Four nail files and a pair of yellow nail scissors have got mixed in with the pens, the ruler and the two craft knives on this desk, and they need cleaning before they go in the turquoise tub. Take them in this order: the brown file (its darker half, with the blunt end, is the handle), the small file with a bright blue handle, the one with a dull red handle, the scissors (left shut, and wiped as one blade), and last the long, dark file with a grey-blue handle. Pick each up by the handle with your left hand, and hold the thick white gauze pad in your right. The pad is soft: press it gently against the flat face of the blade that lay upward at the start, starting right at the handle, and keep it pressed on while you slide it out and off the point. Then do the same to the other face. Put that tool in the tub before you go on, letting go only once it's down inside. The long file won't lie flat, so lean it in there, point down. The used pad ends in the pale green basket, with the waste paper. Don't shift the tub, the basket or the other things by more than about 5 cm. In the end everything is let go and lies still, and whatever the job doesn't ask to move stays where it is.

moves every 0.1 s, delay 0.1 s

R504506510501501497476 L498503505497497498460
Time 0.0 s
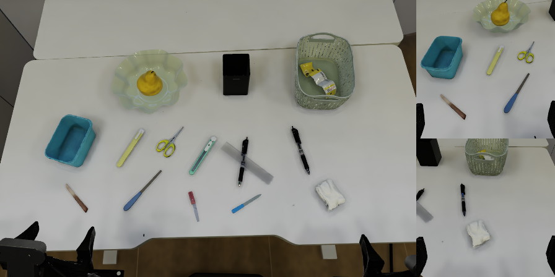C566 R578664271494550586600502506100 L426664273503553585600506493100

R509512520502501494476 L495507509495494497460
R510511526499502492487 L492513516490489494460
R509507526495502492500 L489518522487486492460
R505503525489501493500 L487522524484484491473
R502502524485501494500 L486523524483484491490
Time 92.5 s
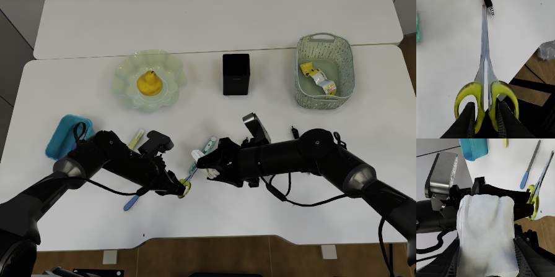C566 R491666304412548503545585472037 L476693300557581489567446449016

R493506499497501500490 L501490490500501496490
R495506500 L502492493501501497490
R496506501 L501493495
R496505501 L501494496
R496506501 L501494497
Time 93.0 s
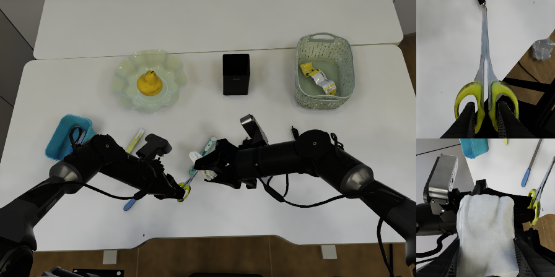C566 R490666303412547503545585472037 L476692298559580488566444450016

R496506501 L501494497
R497505501 L501494498
R499503501 L501495498
L500497498
L500498498
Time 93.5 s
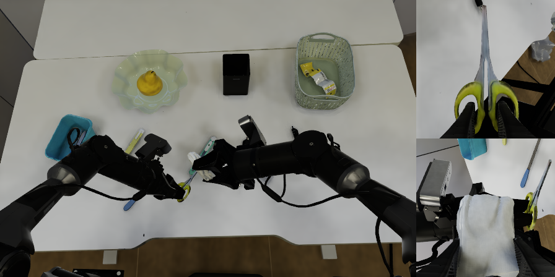C566 R489667303412547503545584470037 L477691297560580489565444449016

hold
hold
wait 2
R493511496497494501490
R487522493494487501490
R482531489492480503490
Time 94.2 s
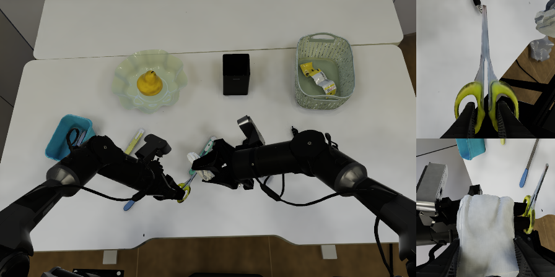C566 R488671303412548498546583468037 L477690297560579489565444449016

R481533487492476506490
R488521489495483505490
R496512491497488505490
R501506492498491504490
R502504494498493504490
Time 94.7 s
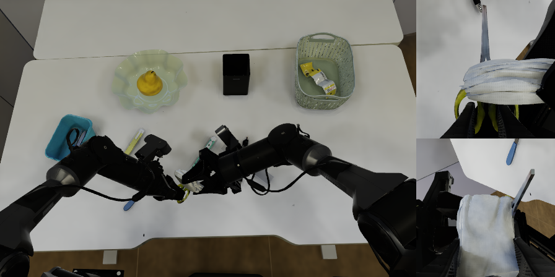C566 R482682300413543475549583472037 L476690297560579489565444449016

R502502495499495502490
R502501496499497501490 L500499503
R502501496 L500499503
R503501496 L500499502
R503501496 L500499502
R502501496 L500500502
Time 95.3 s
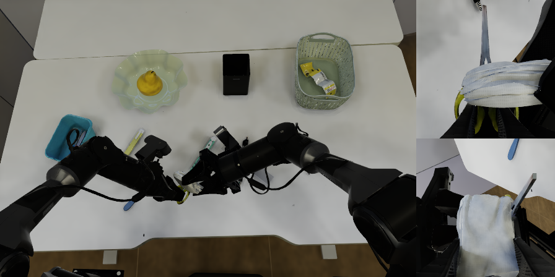C566 R482682299413541473548583472037 L476690296560579488565444449016

R502501497 L500500502
R502501498 L500500502
R501501498 L500500502
R503503503500500499490 L500500502
R505504507500502499490 L500500502
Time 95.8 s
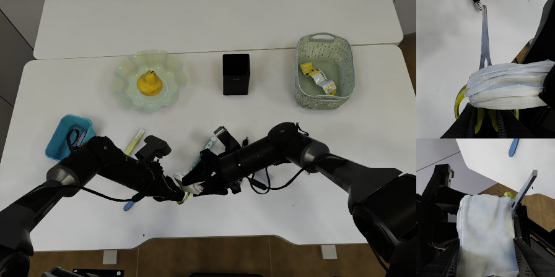C566 R483681299413540472547583472037 L476690296560579488565444449016

R509504513499504499490 L500500502
R512505519500506499490
R514506522500507499490
R514505523500507499490
R515505524500508498490
